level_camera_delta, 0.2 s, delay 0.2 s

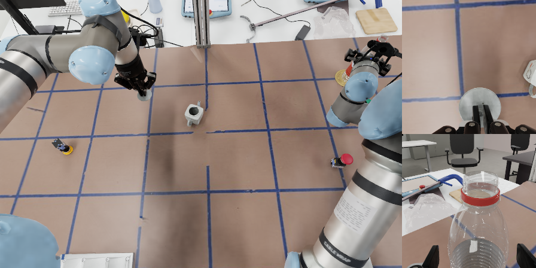R 607 670 618, 54 37 76, 82 1 -58, 87. L -229 598 431, 0 100 0, 100 0 -3, 8. Camera 810, -5 91 41, 100 5 0

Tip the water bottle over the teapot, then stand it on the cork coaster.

R470410457500500500501 L500500500500500500492
